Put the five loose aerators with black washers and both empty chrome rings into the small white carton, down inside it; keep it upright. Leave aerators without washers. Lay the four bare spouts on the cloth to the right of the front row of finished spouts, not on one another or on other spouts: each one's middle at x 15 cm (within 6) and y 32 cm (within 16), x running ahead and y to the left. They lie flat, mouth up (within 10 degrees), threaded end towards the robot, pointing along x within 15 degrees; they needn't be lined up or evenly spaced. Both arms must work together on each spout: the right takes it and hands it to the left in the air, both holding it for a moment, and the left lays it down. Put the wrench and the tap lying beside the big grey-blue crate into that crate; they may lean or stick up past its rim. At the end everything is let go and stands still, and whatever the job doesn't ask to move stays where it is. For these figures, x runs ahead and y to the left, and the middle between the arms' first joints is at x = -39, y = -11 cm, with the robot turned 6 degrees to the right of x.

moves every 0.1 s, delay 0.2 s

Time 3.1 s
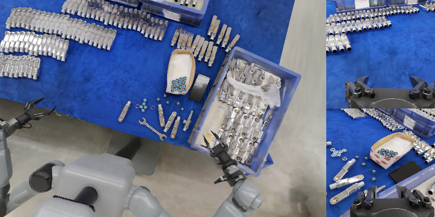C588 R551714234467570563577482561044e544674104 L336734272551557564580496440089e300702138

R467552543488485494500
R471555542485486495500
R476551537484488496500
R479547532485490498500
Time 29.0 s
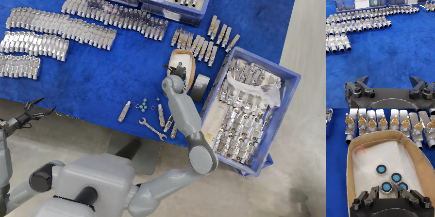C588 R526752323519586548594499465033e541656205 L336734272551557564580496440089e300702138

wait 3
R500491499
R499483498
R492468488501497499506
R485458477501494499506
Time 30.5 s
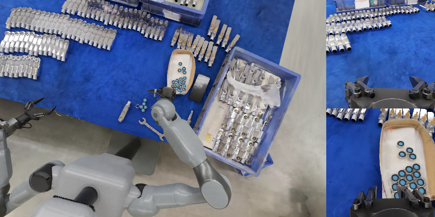C588 R502736286506587548600498492044e551649180 L336734272551557564580496440089e300702138

R474522459492494501500
R479526469494495501500
R488524483496498500500e496495507
R494520493497499500500e494493509
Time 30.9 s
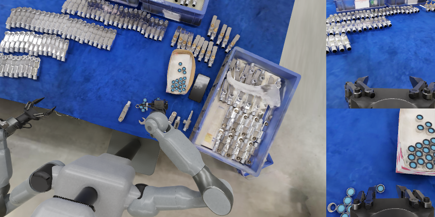C588 R493744272501592540600499499044e552649178 L336734272551557564580496440089e300702138

R499509499
R501502500
hold
hold
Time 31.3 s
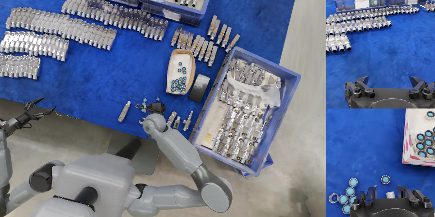C588 R492748271501592539600499500044e551648180 L336734272551557564580496440089e300702138

R502511505
R503521510
R502530510
R501532510
R500526506
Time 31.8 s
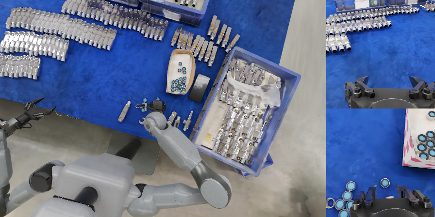C588 R492754275501592540600499500044e550650183 L336734272551557564580496440089e300702138

R500518503
R500508502500500500460e495495507
R500504501500500500460e495493504
R501500501500500499468
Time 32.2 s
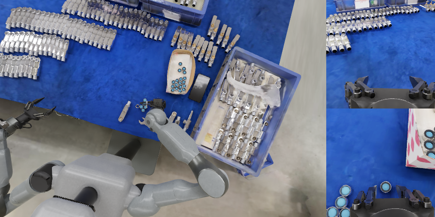C588 R492762277500592539600500500028e549652188 L336734272551557564580496440089e300702138

R501499501500500499478
R501499500500500500478
R501499500500500500478
hold
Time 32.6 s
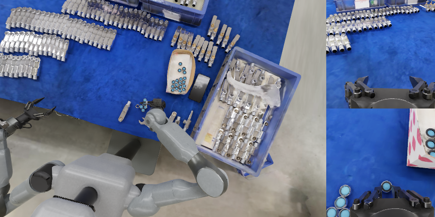C588 R492761277501592539600499500023e548650188 L336734272551557564580496440089e300702138

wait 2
R501491500
R501482501
R503460506503500500490
R505444509505500500490
R511436520510500499490
R517438527514499499490e504489472
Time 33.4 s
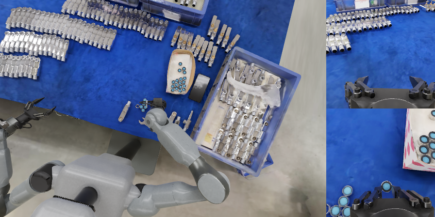C588 R494745279501591542600499501023e549646182 L336734272551557564580496440089e300702138

R525452539516497499490
R531465548517496499490
R533487552512495500490
R532501554508494501490e499506513
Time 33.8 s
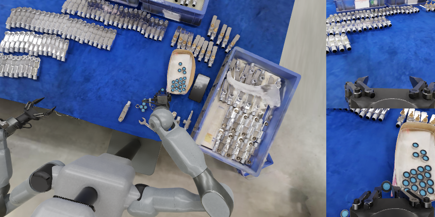C588 R502728293500580560600496505023e550645176 L336734272551557564580496440089e300702138

R531514556504493501490e492499527
R530520556501492499490
R528528556498492499490
R525533555497491499490
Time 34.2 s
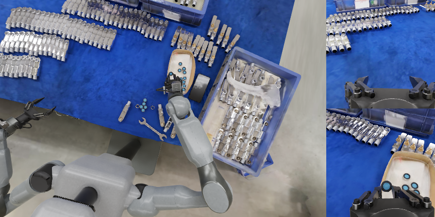C588 R514729316491575566598496517023e549648184 L336734272551557564580496440089e300702138

R520540547496492498490e473507554
R516545539496494498490e471511552
R509538523497496498490
R505530511
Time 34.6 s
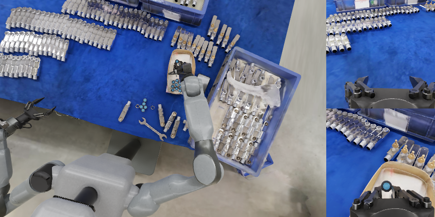C588 R522743336484577561596497529023e542651201 L336734272551557564580496440089e300702138

R501519504
R499512501
R498506500500499500514e493495506
R499504500500499500512e492493505
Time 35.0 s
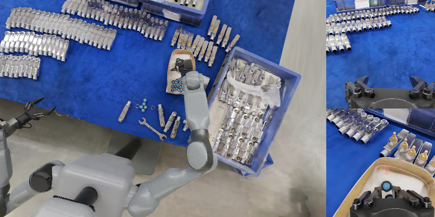C588 R524751339484578560595496530023e538654208 L336734272551557564580496440089e300702138

R500501500499499499510
hold
hold
hold
